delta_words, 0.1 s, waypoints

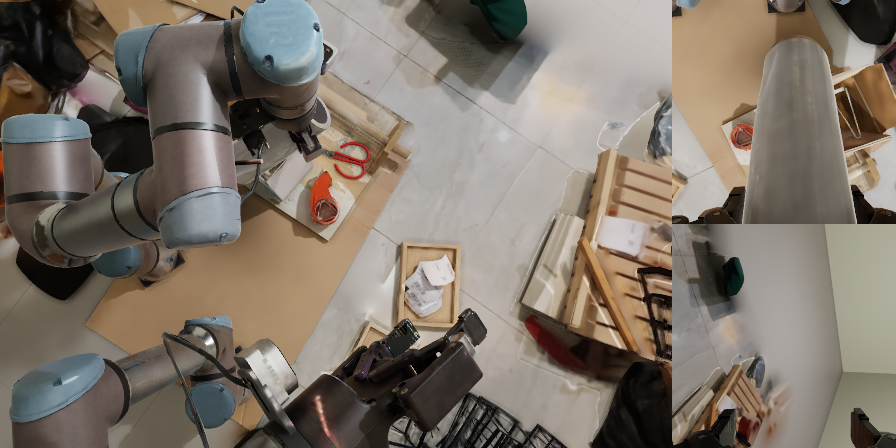R 99 361 -62, 73 46 51, 41 -89 22, 87. L -72 647 221, -7 100 6, -48 -9 87, 79. Camera 1204, 0 100 8, 100 0 0

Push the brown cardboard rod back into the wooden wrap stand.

R down 1 ccw 1 tipleft 1 open 1 L right 80 down 68 near 57 tipnear 4 ccw 5 tipright 1 close 41
